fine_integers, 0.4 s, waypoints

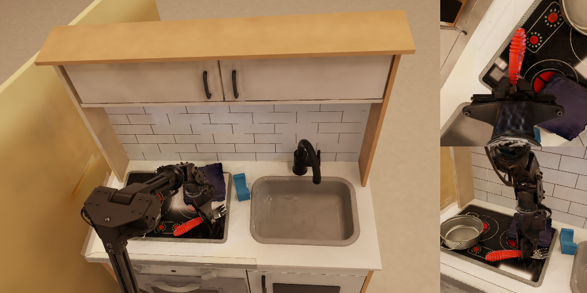R 270 -62 32, -7 -11 -99, 75 64 -13, 13. Camera -196 -253 884, 61 16 -78, 11 -99 -12
26989,-6193,3151,-13020,-28331,2094,1340

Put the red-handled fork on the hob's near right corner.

26861,-6458,2264,-12907,-28315,2282,0
